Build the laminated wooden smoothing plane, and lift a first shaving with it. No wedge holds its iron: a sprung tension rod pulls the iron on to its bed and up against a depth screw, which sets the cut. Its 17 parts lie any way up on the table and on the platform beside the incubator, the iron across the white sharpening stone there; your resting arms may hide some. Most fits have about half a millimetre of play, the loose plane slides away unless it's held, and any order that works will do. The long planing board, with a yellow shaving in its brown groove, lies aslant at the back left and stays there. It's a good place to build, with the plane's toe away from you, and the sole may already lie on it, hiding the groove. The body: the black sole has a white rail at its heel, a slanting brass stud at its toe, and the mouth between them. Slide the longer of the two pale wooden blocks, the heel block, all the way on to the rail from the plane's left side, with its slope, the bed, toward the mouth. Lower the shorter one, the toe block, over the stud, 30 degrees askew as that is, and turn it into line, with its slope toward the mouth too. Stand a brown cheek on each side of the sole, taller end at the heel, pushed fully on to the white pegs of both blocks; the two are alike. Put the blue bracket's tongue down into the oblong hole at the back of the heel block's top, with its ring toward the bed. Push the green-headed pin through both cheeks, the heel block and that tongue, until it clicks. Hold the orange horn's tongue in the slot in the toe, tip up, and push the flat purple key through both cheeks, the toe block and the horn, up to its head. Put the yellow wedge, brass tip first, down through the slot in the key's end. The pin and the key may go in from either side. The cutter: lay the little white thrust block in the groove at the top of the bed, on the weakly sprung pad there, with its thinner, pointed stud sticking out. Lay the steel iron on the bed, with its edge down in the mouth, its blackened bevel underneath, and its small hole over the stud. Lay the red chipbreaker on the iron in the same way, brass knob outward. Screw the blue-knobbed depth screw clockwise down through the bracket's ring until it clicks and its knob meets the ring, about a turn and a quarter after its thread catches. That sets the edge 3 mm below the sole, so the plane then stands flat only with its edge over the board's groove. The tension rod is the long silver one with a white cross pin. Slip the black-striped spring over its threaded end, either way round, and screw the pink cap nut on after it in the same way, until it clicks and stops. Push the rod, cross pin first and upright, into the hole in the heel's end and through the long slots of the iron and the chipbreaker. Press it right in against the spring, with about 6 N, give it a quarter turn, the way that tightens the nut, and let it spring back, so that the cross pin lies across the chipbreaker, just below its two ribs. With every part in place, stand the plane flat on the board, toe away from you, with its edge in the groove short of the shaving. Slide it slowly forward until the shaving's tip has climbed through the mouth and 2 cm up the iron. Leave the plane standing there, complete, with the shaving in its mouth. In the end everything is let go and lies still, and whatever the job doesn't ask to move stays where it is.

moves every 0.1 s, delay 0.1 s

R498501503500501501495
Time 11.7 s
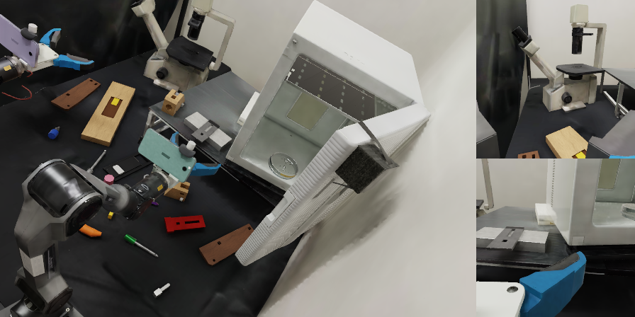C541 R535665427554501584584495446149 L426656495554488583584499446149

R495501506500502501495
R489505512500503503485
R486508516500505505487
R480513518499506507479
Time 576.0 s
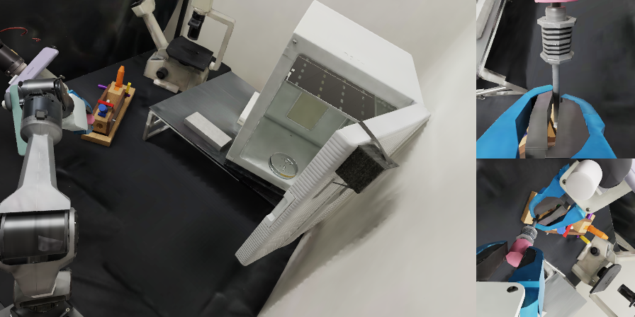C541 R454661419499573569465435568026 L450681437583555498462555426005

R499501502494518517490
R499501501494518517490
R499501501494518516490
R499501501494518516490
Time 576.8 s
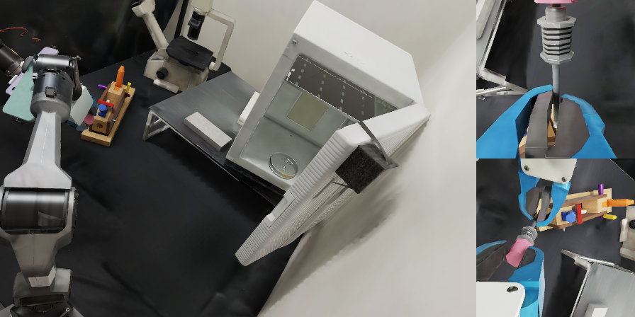C541 R454661419498580560520441578026 L450681437583555498462555426005

R499501502494518516490
R499501502494518516490
R499501502495518517490
R499502502496518517490
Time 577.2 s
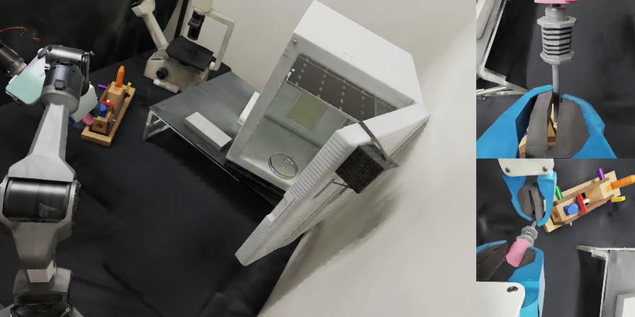C541 R454661419495583556546452575026 L450681437583555498462555426005

R499501502497518517490
R500501502497517517490
R500501502497517517490
R500501503497518517490
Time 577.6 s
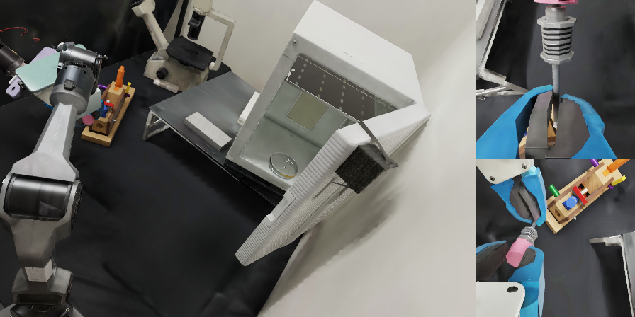C541 R454661419490583555568465564026 L450681437583555498462555426005

R500501503497518517490
R500501503496518518490
R500502503496518518490
R500502503496518518490
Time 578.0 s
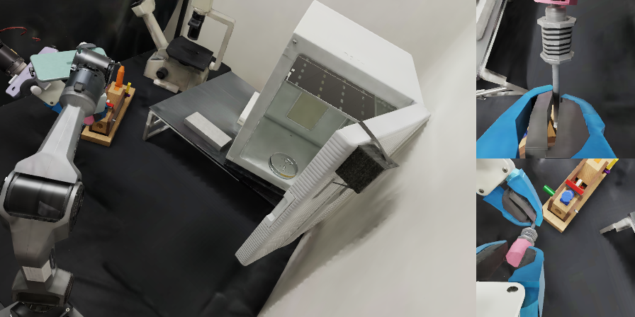C541 R454660419486582555585482549026 L451680437583555498462556426005

R500502503495518518490
R500502503495518518490
R500503503495518518490
R500503502495518518490
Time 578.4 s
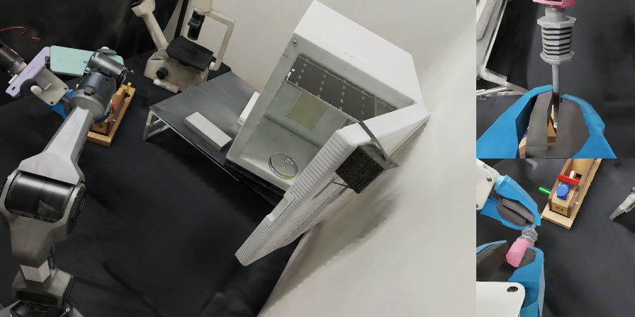C541 R454660420481582555595501531026 L451680437583555498462556426005

R500503502494518518490
R500502502494517518490
R500502502494517518490
R500502502494517518490
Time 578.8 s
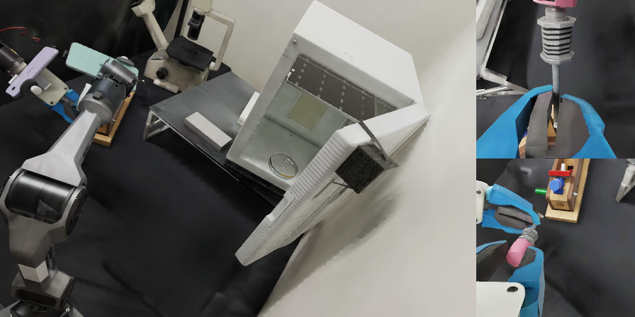C541 R454660420476581554597521512026 L450681437583555499462556426005

R500503502493518518490
R501502502493518518490
R500502502495512512490
R500502501497506507490
